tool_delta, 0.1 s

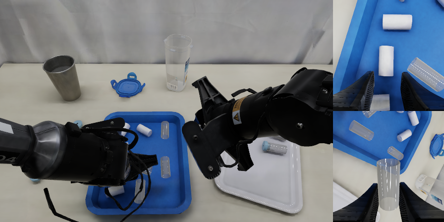R 70 340 272, -33 81 49, -47 -59 66, 22. L -105 460 249, -12 90 41, 97 1 25, 31. Camera 506, 0 73 68, 100 -1 0

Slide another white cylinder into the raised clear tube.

R500500500500500500478 L496499514499499500499
